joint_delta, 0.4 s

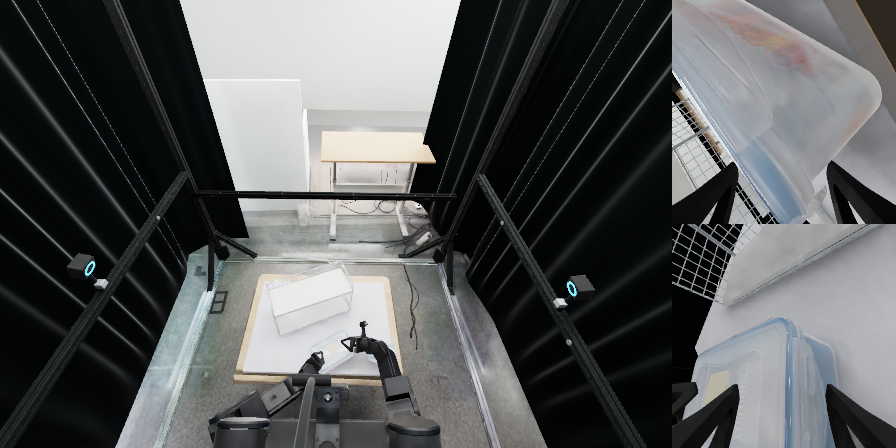R joints -21 8 12 -43 -51 39 44, 468 -80 58, 35 80 -49, 37 -60 -71, 62. L joints 14 -22 -59 83 -69 -22 -22, 391 59 53, 75 -31 -58, -36 54 -76, 65. Camera -80 -1 1412, 71 -1 -71, 0 -100 2

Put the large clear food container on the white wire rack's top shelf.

R502500500496500504501477 L501499498511501498500477
